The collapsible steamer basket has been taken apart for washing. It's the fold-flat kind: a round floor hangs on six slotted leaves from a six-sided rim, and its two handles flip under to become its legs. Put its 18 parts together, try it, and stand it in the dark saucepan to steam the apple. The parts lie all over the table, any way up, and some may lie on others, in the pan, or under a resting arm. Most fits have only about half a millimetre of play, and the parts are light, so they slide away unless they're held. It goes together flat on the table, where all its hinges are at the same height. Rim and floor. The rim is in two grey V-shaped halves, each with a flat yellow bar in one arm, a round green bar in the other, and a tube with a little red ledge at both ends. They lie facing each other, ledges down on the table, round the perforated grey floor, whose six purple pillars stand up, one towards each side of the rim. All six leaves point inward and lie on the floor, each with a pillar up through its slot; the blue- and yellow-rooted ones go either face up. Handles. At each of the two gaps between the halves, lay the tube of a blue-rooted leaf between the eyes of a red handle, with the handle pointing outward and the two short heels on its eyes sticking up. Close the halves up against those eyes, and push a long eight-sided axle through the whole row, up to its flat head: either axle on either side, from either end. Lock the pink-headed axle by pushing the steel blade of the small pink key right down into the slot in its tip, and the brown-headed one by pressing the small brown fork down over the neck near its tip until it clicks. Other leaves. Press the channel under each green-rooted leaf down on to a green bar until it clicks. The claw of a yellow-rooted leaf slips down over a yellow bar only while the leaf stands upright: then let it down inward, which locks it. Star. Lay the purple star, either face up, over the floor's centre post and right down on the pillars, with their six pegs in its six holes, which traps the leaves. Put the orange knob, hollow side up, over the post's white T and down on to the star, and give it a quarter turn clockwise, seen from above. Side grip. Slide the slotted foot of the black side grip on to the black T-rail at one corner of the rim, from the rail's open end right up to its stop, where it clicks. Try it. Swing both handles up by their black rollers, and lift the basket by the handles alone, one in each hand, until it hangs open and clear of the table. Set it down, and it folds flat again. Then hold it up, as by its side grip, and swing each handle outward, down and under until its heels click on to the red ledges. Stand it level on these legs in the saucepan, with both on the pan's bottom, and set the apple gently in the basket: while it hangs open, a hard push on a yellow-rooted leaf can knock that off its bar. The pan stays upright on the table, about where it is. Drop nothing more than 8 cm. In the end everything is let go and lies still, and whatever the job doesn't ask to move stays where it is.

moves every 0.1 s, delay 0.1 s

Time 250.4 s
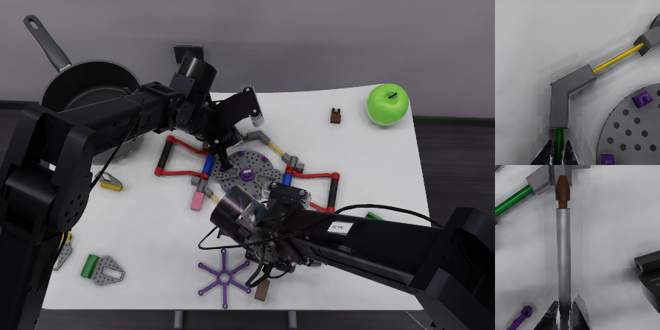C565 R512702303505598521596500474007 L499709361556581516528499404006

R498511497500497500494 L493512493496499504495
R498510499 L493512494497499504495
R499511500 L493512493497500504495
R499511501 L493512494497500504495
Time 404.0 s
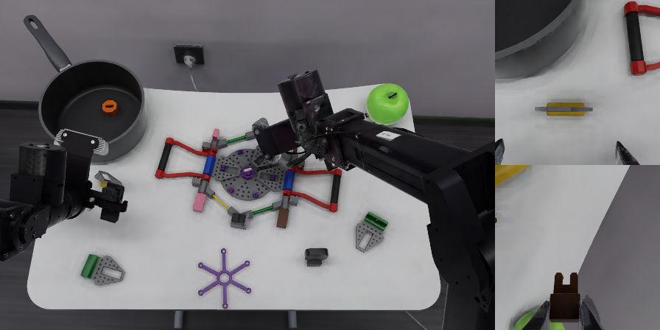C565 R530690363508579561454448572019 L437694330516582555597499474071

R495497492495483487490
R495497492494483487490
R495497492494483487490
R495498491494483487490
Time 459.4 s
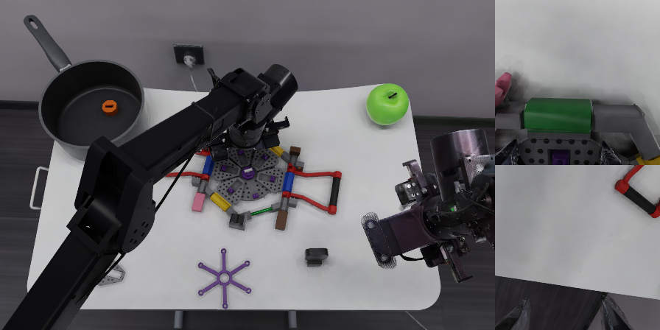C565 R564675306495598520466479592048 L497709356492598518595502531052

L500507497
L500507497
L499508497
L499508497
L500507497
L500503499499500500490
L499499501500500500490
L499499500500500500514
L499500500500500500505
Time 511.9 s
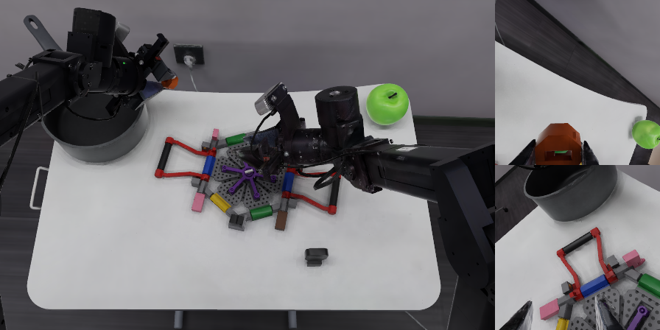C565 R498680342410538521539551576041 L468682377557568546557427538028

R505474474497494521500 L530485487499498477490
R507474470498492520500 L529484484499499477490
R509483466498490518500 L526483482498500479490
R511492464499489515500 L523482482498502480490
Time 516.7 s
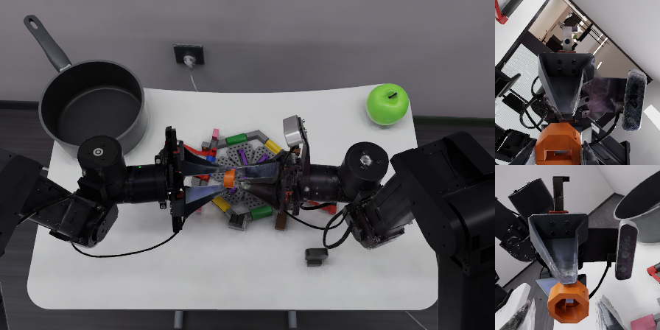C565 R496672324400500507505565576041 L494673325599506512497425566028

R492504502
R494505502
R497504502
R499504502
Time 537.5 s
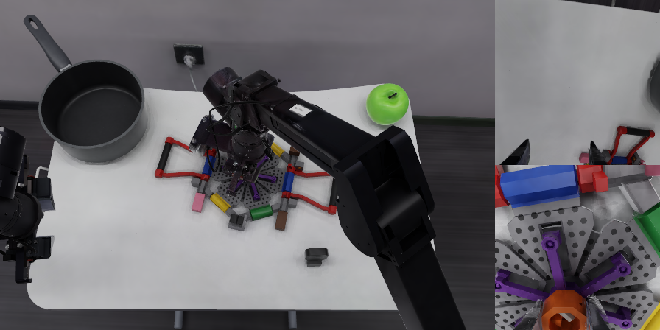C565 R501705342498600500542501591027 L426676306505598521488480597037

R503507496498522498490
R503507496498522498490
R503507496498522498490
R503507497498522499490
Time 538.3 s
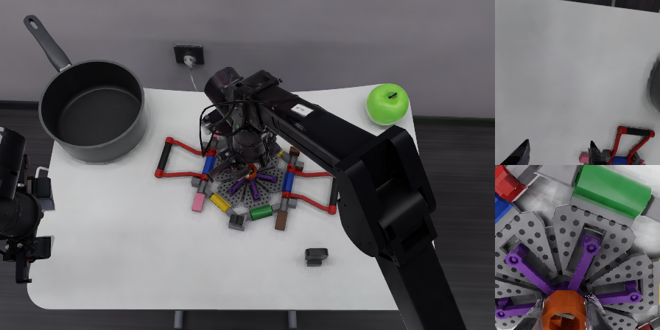C565 R502705342498600501582502557027 L426676306505598521488480597037

R504507497498522498490
R505507497498522498490
R504507497499522498490
R504507496499522498490
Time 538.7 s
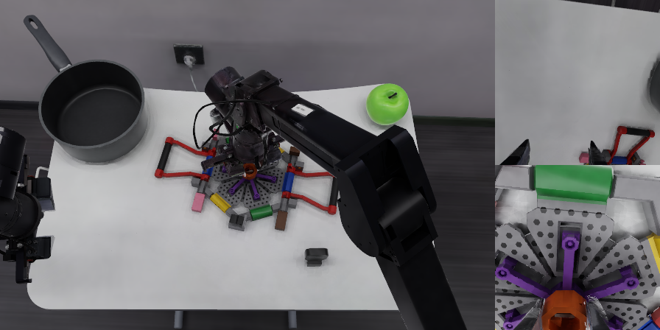C565 R502705342498600501594502533027 L426676306505598521488480597037

R505507497499522498490
R505507497499514498490
R504507497499507498490
R504507497499503498490
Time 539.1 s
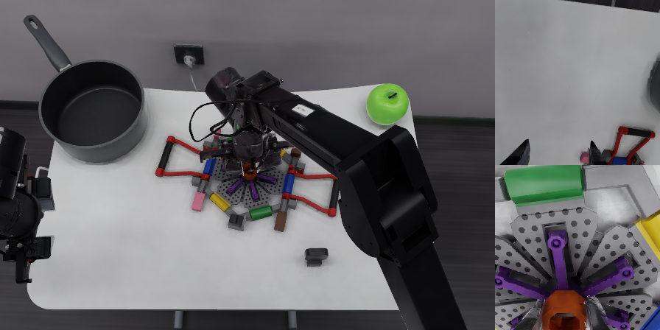C565 R502705342498600501599502516027 L426676306505598521488480597037

R504507497499502498490
R504507497
R504507497
R504507497
R504507497
R502504498499501499490
R500501499500500500490
R501501499500500500514
R501502499500500500513
R501502499499500500511
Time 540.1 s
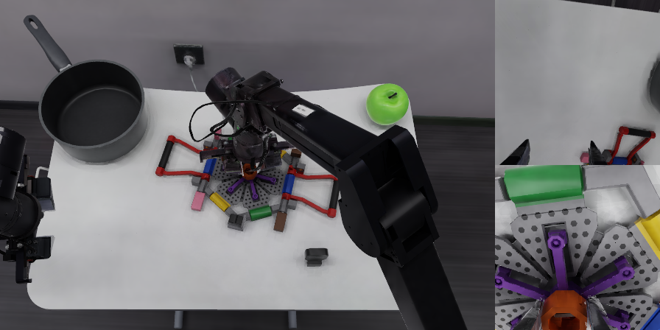C565 R502705341498600500599502516037 L426676306505598521488480597037

hold
hold
hold
hold
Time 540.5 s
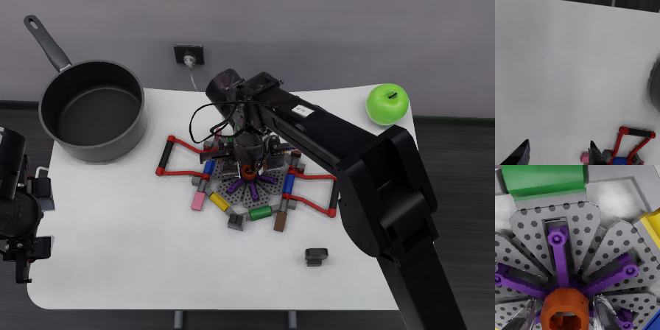C565 R502705341498600500599502516039 L426676306505598521488480597037

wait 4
R500491500 L501496505500506502500
R501482500 L503492510500511504500
R502474492503501499500 L506492515500516505500
R502468484507501498500 L507494517499520506500
R504469476510502498519 L507496516499519506500
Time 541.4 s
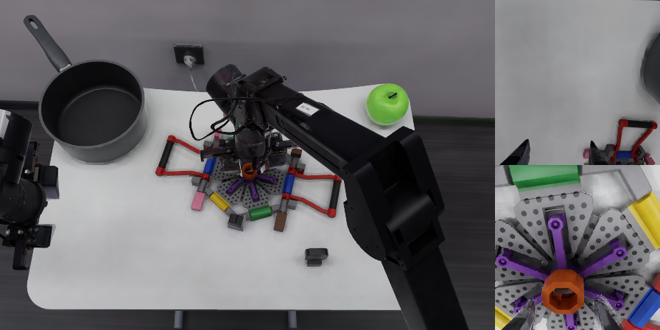C565 R503698338499600502599500516039 L428673312504598520505480598037

R506475472511502498519 L506497513500517506500
R508478474511503498511 L506498511499515505500
R511483475512503499500 L506499512499515505500
R514486473512504500500 L506500513499515505500
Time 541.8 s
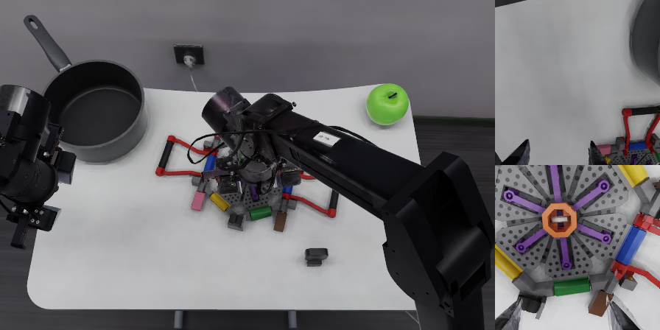C565 R506690326502599515599496514057 L431672317502598518525482595037

R515488473512504500500 L506500512500515504500
R516492474512504501500 L507501512500515504500
R519496474512504501500 L507501513500516505500
R520498475512504501500 L507501513499515505500
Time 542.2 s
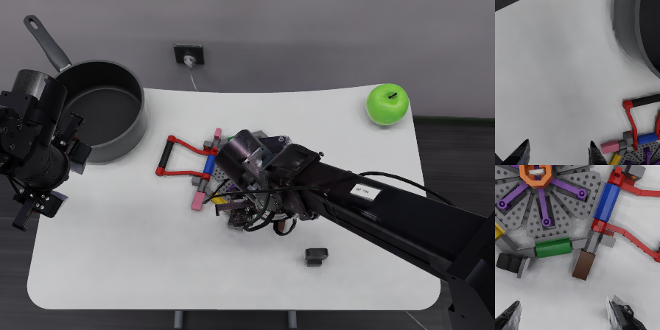C565 R514687314503596527599494510057 L434673322501598517543484589037

R521501477512504502500 L507501513499515505500
R522504477512504503500 L508502512499515504500
R522505478511504503500 L508503511500515504500
R522509481511504503500 L508503511500515505500
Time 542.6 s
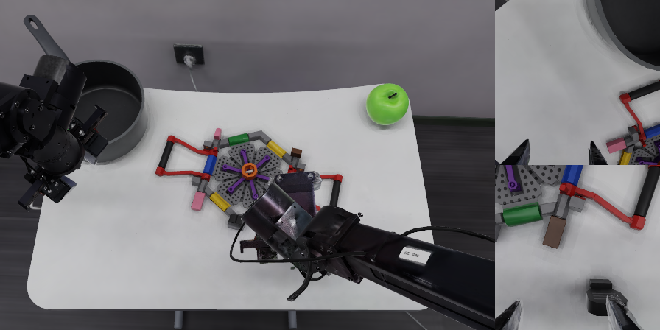C565 R523689303502592538600495506057 L437674327499599516559488580037

R522513482511504504500 L509503513500516505500
R522515483510503504500 L509504513500515504500
R512508493507503503500 L511506514499518505500
R503501501505502501500 L513507517499520506500
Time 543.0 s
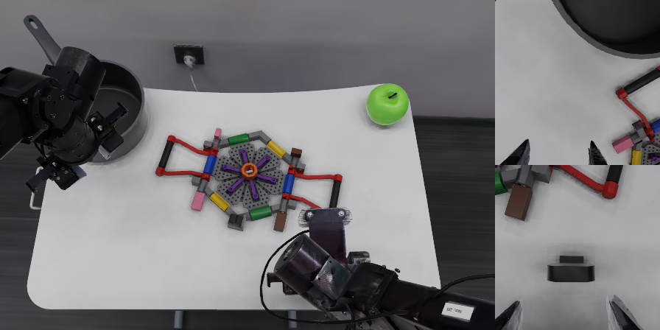C565 R531694295500589547600498504057 L441675332497599515574492566037

R499497504503501501500 L515508517499522506500
R501499503 L515509516499522506500
R501499502 L515510515499522506500
L515512515499522507500
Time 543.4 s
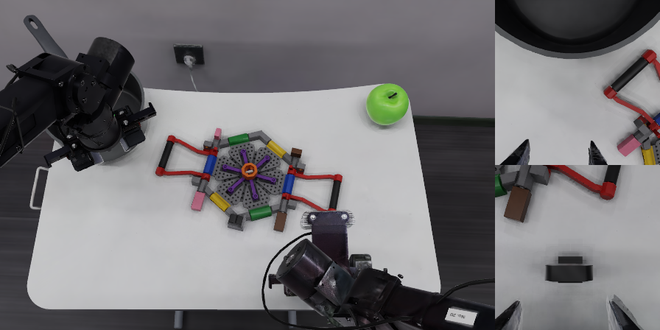C565 R530694296499588548600499503057 L447680339495599514590499544037

L516513515499523507500
L517513515499523506500
L518514515499522506500
L517515515499522506500
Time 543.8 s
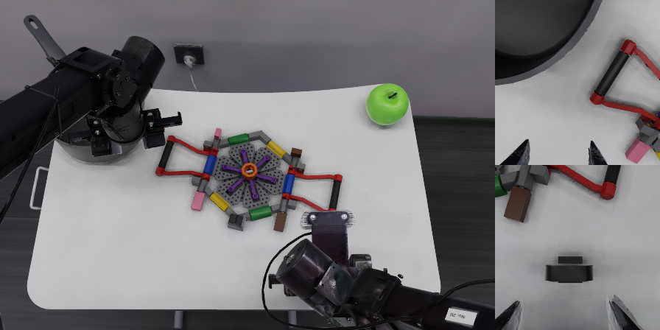C565 R530694296499588548600499503057 L454685344491599514598506518037

L517516512499521506500
L515515510499519505500
L512511508499515504500
L508509507500512503500
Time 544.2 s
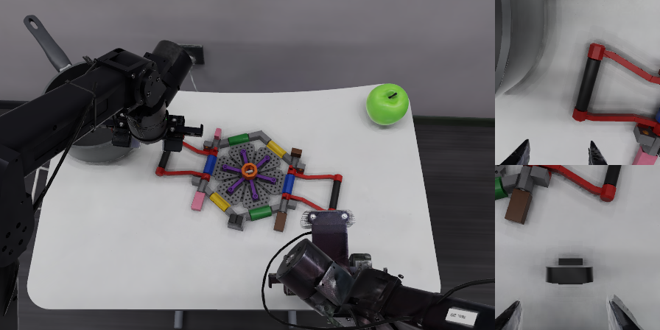C565 R530694296499587549600499503057 L460692348489599513599512494037

L506508505500509503500
L506508504500507502500
L505506504500506502500
L504505504500506501500
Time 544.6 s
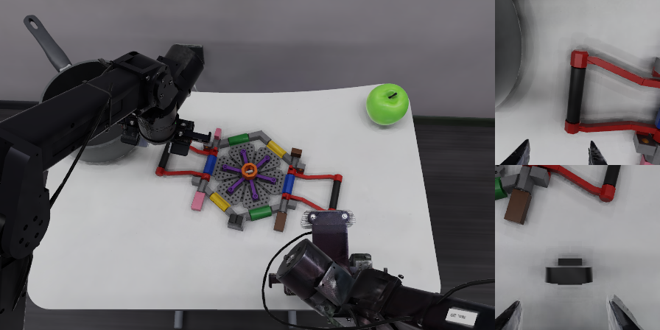C565 R530694296499587549600499503057 L462695349488598513598514485037

L504505504500506501500
L505505503500505501500
L505505503501505501500
L503502502501503501500
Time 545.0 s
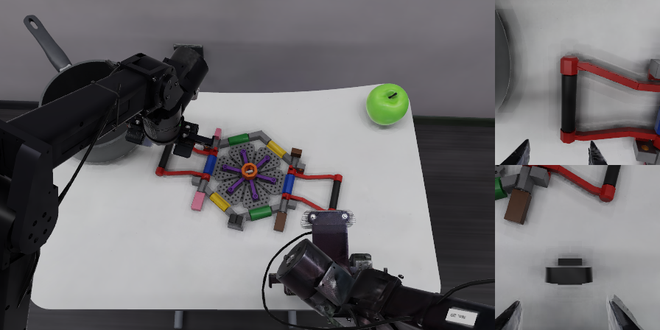C565 R530694296499587549600499503057 L464697350487598513596515479037

hold
hold
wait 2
R500509505501500500500 L499509502
R501515510 L498517503
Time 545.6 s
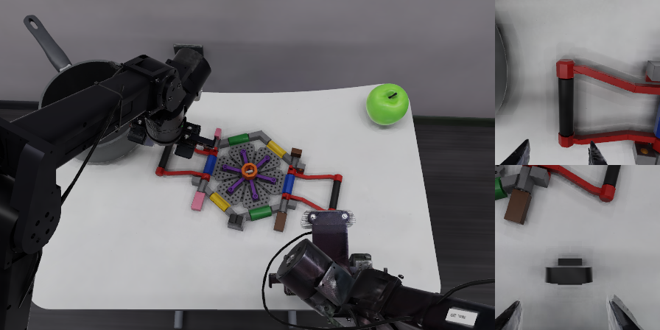C565 R530695297499587549600499503057 L464698351487598514596516478037

R501516511501501501500 L498521503
R498511509 L498516503
R497510506 L498512503
R498509505 L498510502
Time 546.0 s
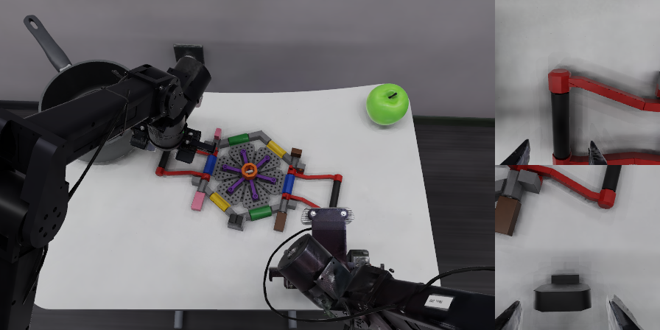C565 R531699301500586551600499501057 L463704351487598514596516477037

R498509504 L498509502
R498508503 L498509502
R498507501 L498507501
R498507501 L498507501
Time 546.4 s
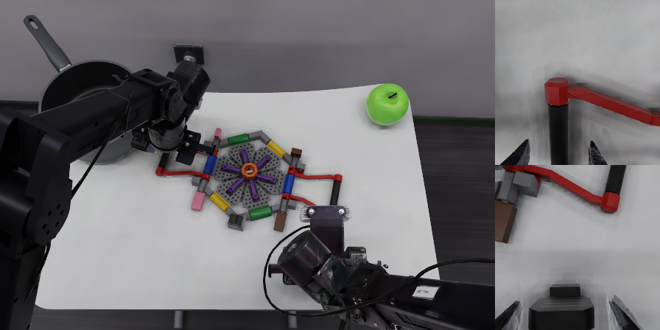C565 R531702302500586551600500501057 L463707352487598514596516477037

R498508502 L498507501
R498506502 L498507501
R498504500 L498504500
R498502499 L499502500
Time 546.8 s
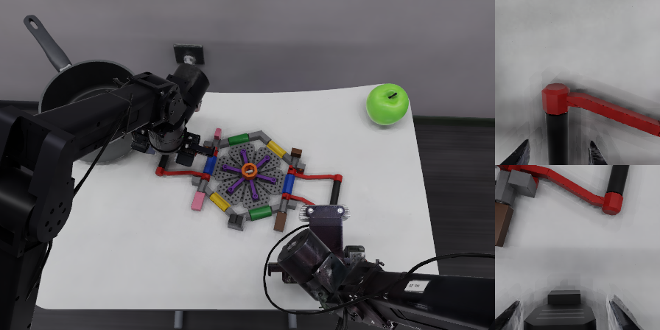C565 R531704303500586551600500501057 L462709352487598514596516477037

R499502499
R499502499
R499502498499499500460 L499501500500500500463
R498502498499499500460 L499501500500500500463
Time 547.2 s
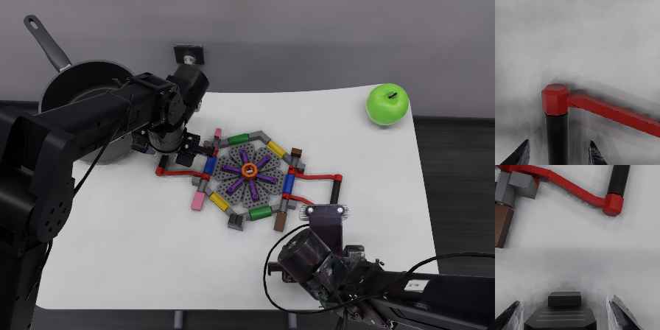C565 R531704303500586551600500501045 L463709352487598514596516477023

R499502498499499500460 L499501500500500500478
R500502499499499500464 L500501499500500500487
R499502499499499500464 L500501499500500500487
R499502498499499500464 L500501500500500499487
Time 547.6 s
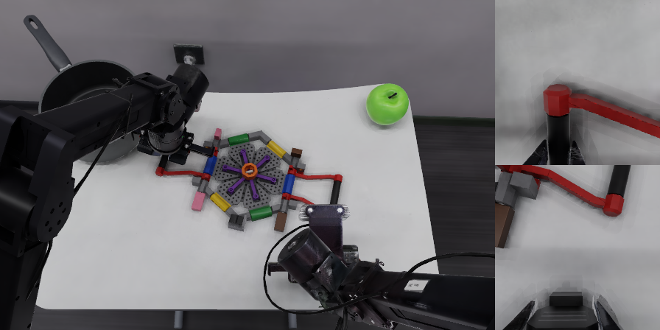C565 R531704303500586551600500502037 L462709352486598514596517477014

R499502498
R500502499
R500502499
R499502498
R499502498
R500502499
R500502499
R499502498
R499502498
R499502498
R500502498
R500502498
R500502499
R500502499
R499502498
R499502498
R499502498
R500502498
R500502499
R500502499
R499502498
R499502498
R499502498
R500502498
R500502499
R500494499
R499486498
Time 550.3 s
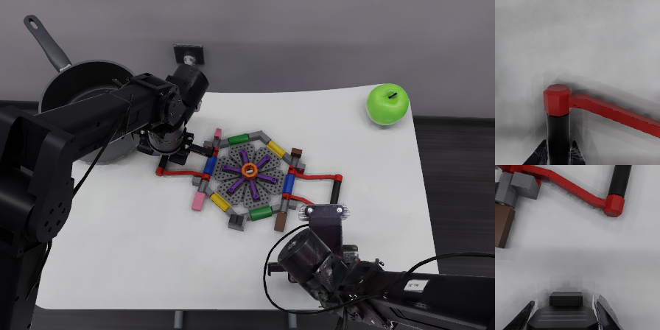C565 R531703303500586551600499502038 L462709352487598515596517477014

R490481505499502501490
R482481511498504501490
R475484515498505500490
R473488515498506499490
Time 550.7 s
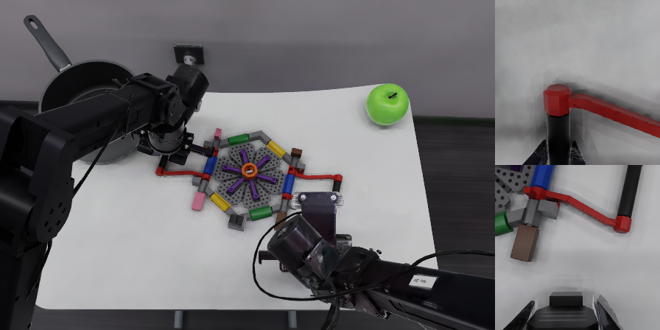C565 R524696308500586551600501499038 L462709352487598515596517477014

R475491514498506499490
R474492514499507499490
R472494514499508499490
R472495513499507500490
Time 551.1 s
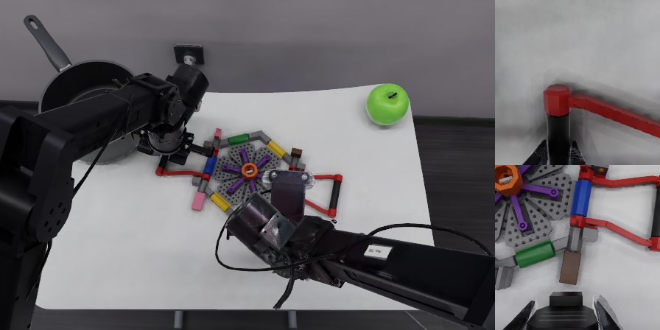C565 R512692314504587549600500491038 L462709352487598515596517477014

R471498513500507500490
R469500513500508499490
R470501511500507499490
R476505508500507499490
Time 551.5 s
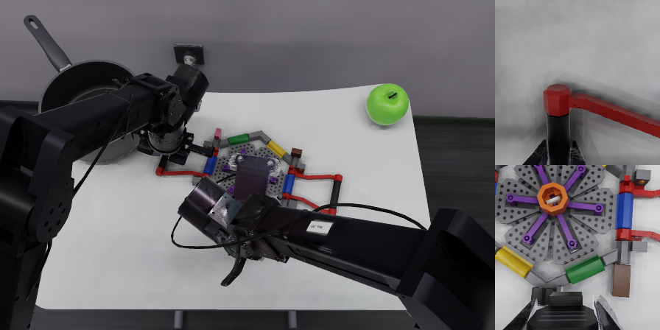C565 R499692319508587549599501483038 L462709352487598515596517477014

R482508506500506499490
R486509504500505499490
R488507504501504500490
R490505503501503500490
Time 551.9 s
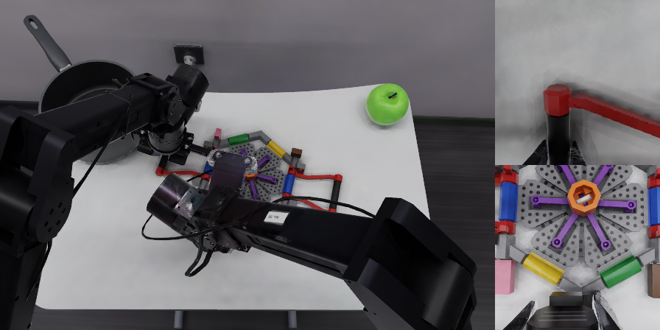C565 R492695321511587549597500478038 L462709352487598515596517477014

R493504503
R495502502
R498503501
R500505500
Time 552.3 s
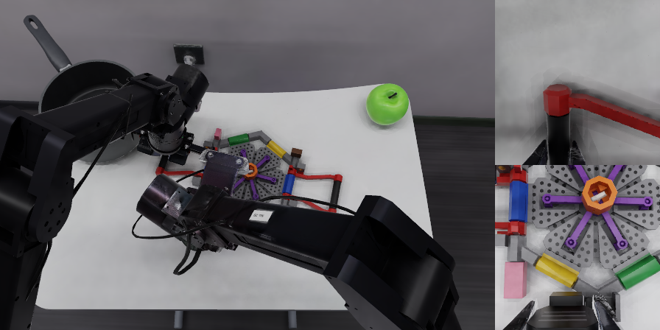C565 R490697321511586549597501477038 L462709352487598515596517477014

R501507500
R501508501
R501506501
R501503501
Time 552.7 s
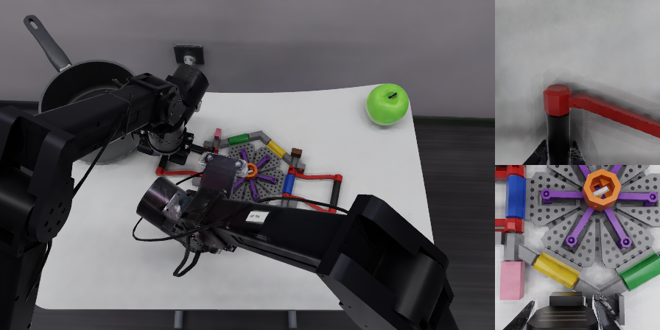C565 R490699321511586549597500477038 L462709352487598515596517477014

hold
hold
hold
R502501500500501499490
R503501499
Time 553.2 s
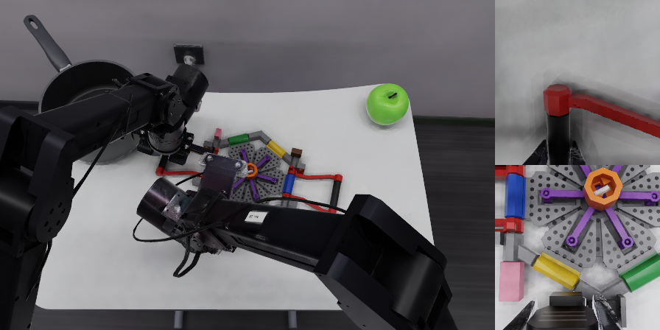C565 R490700321512586549597500476038 L462709352487598515596517477014

R503501499
R502501499
hold
hold
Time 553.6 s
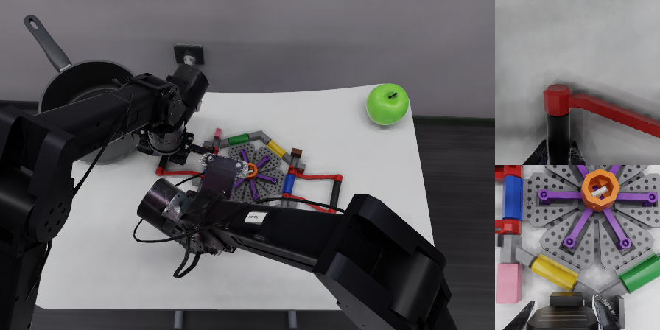C565 R490700322512586550597500476038 L462709352487598515596517477014

hold
hold
hold
hold
R501501498
R501500498
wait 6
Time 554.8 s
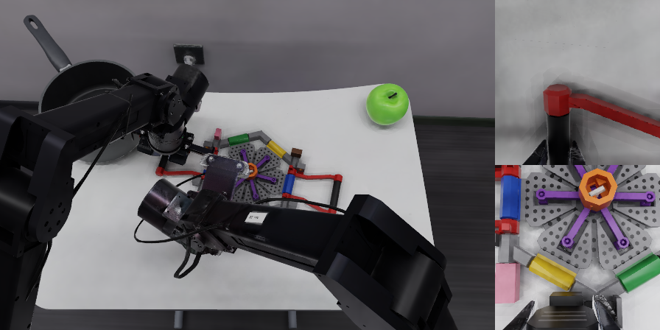C565 R491700321513586550597500476038 L462709352487598515596517477014

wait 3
R500501499499500500490
R501501499
R501501498
R502501498
R502501498
R503501499
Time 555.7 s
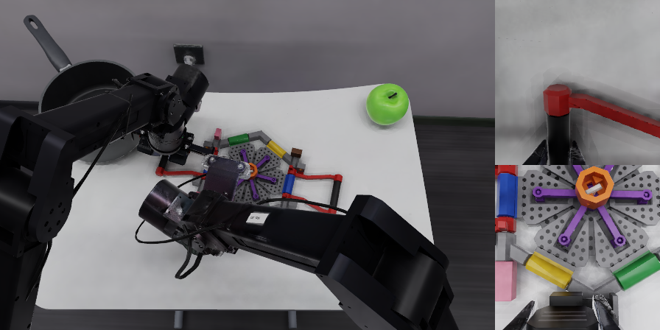C565 R491700321513586549597500476038 L462709352487598515596517477014

R504501499
R505501498499500499490
R507502497
R509502497499500497490
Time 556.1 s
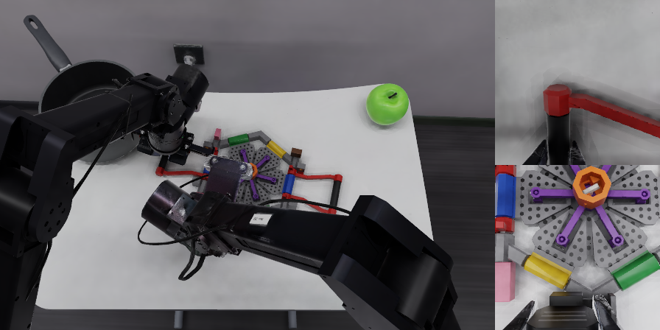C565 R492700321512586549597501475038 L462709352487598515596517477014

R510502496498500497490
R510503497498500497490
R510503496498500496490
R511503496499500496490
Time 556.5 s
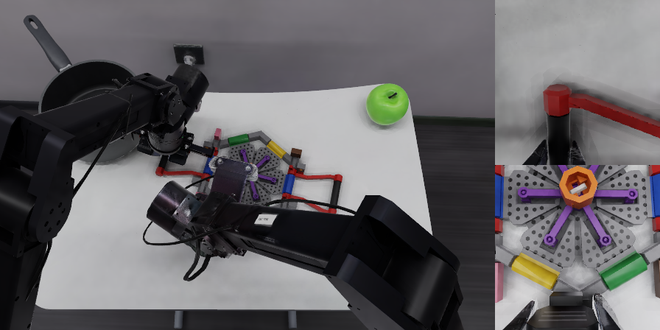C565 R494700320513586549597499475038 L462709352487598515596517477014

R513504496498500496490
R513504496498500496490
R512505496498500496490
R512505496498500496490
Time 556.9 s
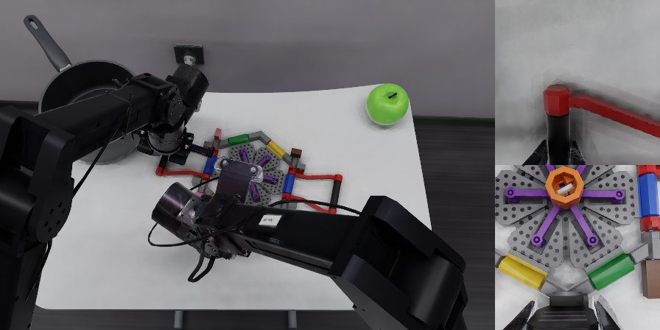C565 R496700319515586549597498474038 L462709352487598515596517477014

R515505495498500495490
R517506495497500494490
R517506495497500493490
R500500500500500500490
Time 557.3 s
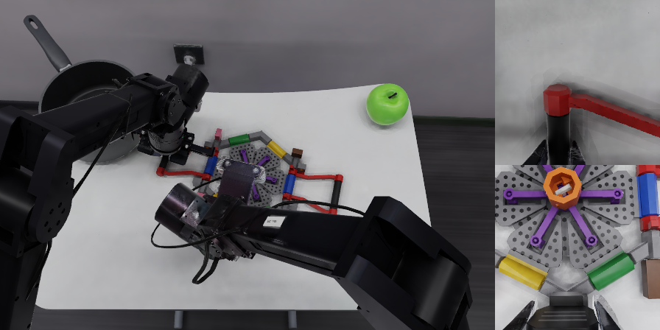C565 R497700319514586549597499474038 L463709352487598515596516477014

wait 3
R507502498499499496490 L496502499499500502490
R511503497498499493490 L493503498
R514504496498499491490 L491504498499499503490
R517505495497499489490 L490505498499499504490
R519505494497499488490 L488505497498499504490
R522506494497499487490 L486506497498498505490
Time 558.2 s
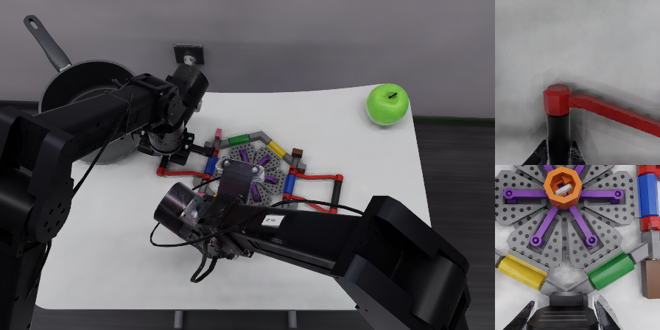C565 R497700319515586548597497475038 L463709352488598515596516477014

R522506494498497488490 L487506497498498505490
R521506494498496490490 L487505497498499505490
R521506494498497491490 L487505497498499505490
R521506494497498492490 L487505497498498505490
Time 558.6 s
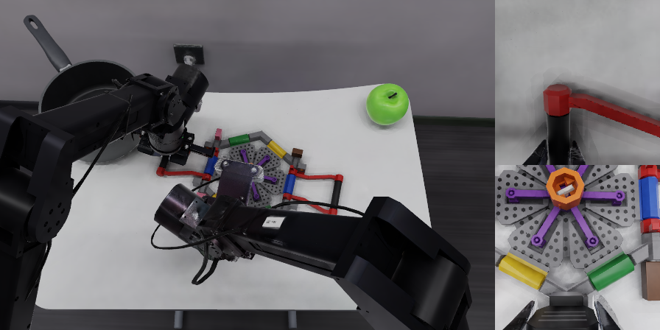C565 R497700319513586550597498477038 L463709352488598515596516477014

R522506494497500492490 L487505497498498505490
R521506494497502492490 L487505497498499505490
R520506493497503491490 L486505498498499505490
R520506493496504490490 L486506498498499505490
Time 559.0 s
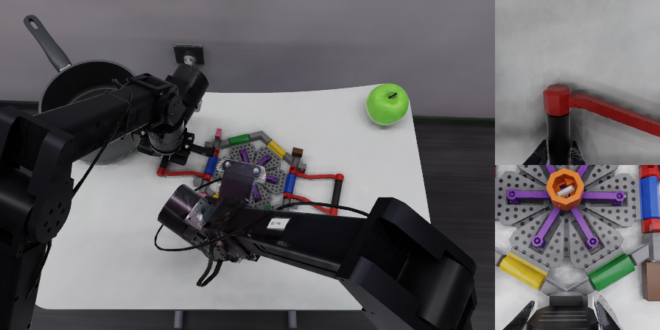C565 R497700319513586550597499477038 L463709352488598515596515477014

R520506493496503488490 L487505497498499505490
R520506493496502487490 L486505498499499505490
R520505493497500488490 L486505498499499505490
R520505493497498488490 L487506498498499505490
